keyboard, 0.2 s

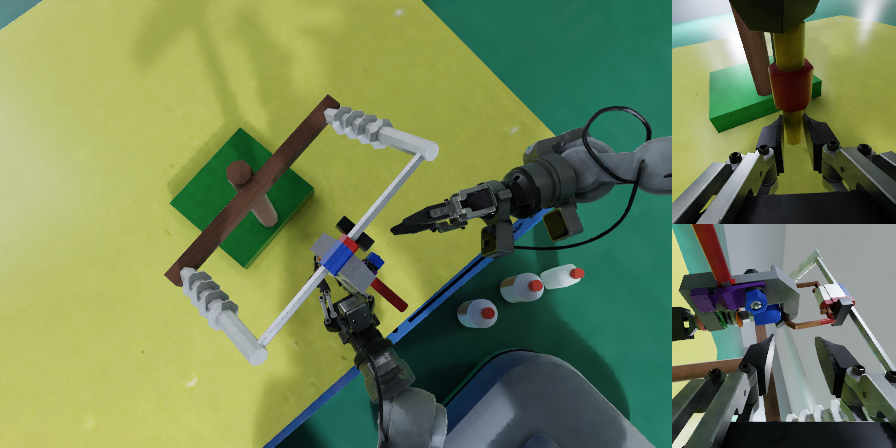R 87 630 121, -92 -26 -29, 25 -97 8, 40. L -26 878 96, -47 37 80, 87 5 48, 17. Camera 957, 0 98 19, 100 0 0

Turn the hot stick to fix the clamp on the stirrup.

L> q8 x17
